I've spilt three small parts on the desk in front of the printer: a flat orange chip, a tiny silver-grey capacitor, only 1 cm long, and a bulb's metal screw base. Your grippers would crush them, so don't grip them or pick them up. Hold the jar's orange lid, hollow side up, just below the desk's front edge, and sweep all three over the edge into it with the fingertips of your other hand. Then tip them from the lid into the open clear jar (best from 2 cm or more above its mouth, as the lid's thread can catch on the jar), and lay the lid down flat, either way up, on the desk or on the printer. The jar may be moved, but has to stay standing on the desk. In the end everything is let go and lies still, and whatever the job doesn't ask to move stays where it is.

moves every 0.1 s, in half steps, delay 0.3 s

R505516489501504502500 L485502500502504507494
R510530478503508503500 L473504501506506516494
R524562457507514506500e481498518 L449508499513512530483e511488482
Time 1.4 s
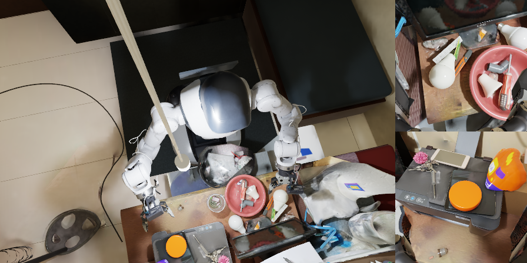C575 R458788221545530416412498452121e428835318 L599814256506559420400502494121e621825365

R530586440508522508500e482496514 L430508498516518541486e512486476
R534604435511522513500 L424508498516520541478
R538602436511522511500 L422508498517518546486
R538598434511522511500 L419510499519518546478e488506476
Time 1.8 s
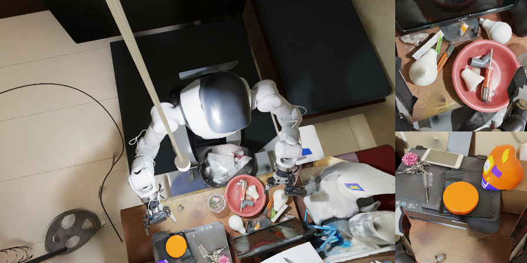C575 R460795214536532412408497461121e428835319 L590815257490564424401486501108e621825362

R542596435510520509500 L419510499519518546485e494500482
R534572449507516506500 L421512500517520544478
R526550465505510503500 L419510499517520546486
R513520483 L438508498514514535486e490504489
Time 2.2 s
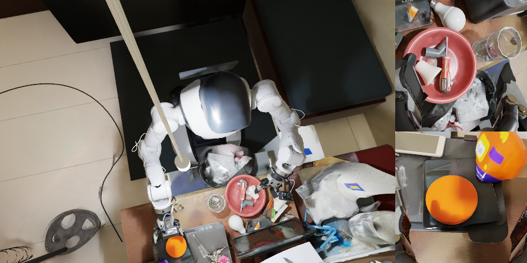C575 R465815201516541410403490478121e431836317 L574817257459564436412454511083e618826357

R506508493 L459506499510510523493e512490495
L485506500506504510500
L496504499
hold
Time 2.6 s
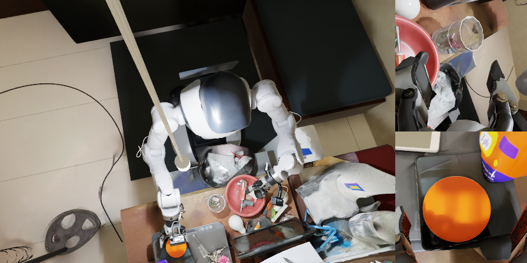C575 R469823195510544411402488484121e435836313 L560818257435556448429431515063e615828355

hold
R504504491
R505510483
R508522471
R509530465
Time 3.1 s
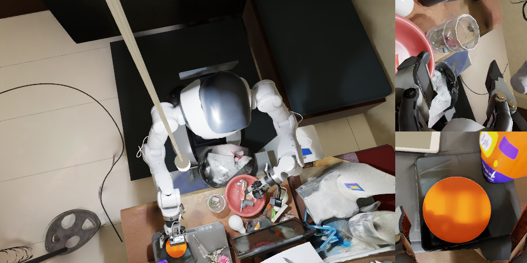C575 R469823195510544411402489484121e436836313 L558818257433555450431429514061e616827355

R509538473
R506540485
R504532493
R502526499
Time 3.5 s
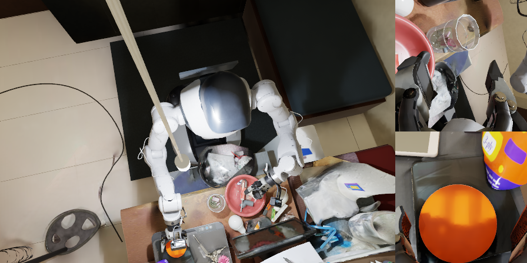C575 R470828189509543410402489484121e438836311 L558818257433554450431429514061e616827355

R502514501
R500508500
R500502500501500502468
R502502501501500502468
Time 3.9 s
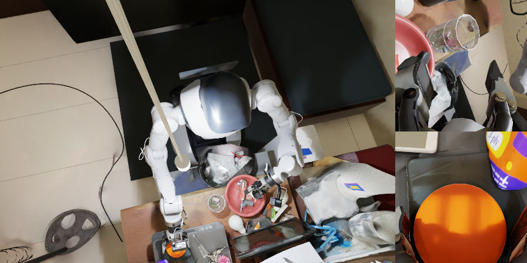C575 R471833187509543410402489484121e439836311 L558818257433554450431429514061e616827355

R502502501500500500478
R500502500500500500479
R499502502500500500479
hold
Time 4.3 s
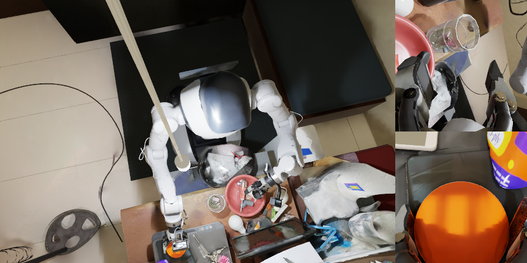C575 R471833187509544411402488484112e439836311 L558818257433555450431429514061e616827355

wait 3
R498490501 L485502500502504507500
R498478501 L471502501505506514500
R502456509500496500490 L444506500511512528500e491504487
R505436514498494499490 L423506500515516537500e484506483
R516440533498484499490 L418512499516518540500
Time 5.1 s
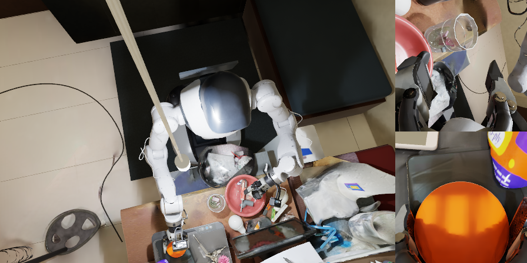C575 R471833188509544411402488484112e439836311 L557819257431553451434426514061e615827354

R528454551498474499490 L413508500516520541500
R536476576498464501490 L413510500518518542500
R542490592498458501490 L413508500518518542500e455514476
R544498601498456501490 L413508500518520542500e457510474
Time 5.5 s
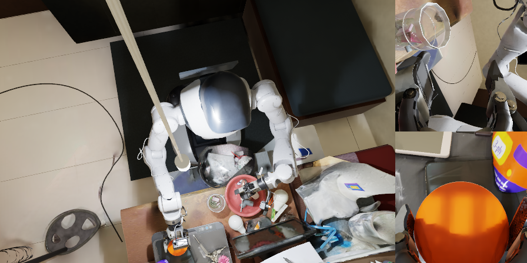C575 R475823193517545412404489475112e436835311 L542820258414537465457411513061e609830351

R546500601498456501490 L418512499518518540500
R548500602498454501490 L436508500515514531500
R548500602498454501490 L454504500509510521500
R546500601498454501490 L480500499503504511500e501496490
